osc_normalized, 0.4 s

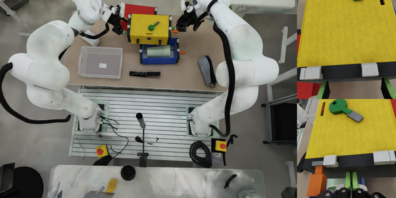R 498 -155 205, -15 76 -63, 97 -1 -25, 0. L 497 137 200, -1 -66 -75, -100 1 0, 78. Camera -173 -29 1164, 22 1 -98, 4 -100 0

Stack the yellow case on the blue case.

[-0.187, -0.134, 0.002, 0.001, 0.006, 0.033, 1.00, -0.217, -0.127, -0.005, 0.006, -0.004, 0.030, -0.89]
